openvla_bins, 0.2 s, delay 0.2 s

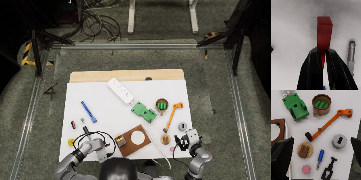R 244 225 973, -32 -41 85, 92 -34 19, 80. L -198 324 1113, -5 30 95, -95 29 -14, 8. Camera 1196, -1 -38 -92

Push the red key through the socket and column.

128 128 128 128 128 128 255 133 105 108 113 137 106 0
